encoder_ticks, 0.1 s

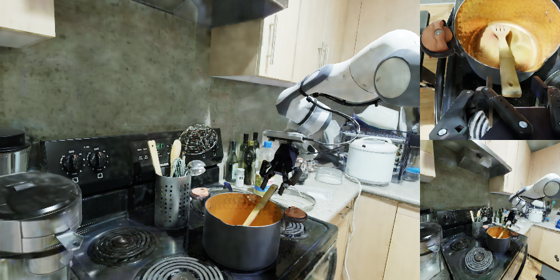R joints -20 25 -21 -94 39 88 45, 528 -227 152, 3 66 -75, 100 -9 -4, 60. Camera 204 517 440, 61 -77 -17, -77 -63 6
1819,2332,1810,980,2489,3051,2560,60

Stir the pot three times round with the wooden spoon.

1830,2307,1810,941,2486,3087,2541,61
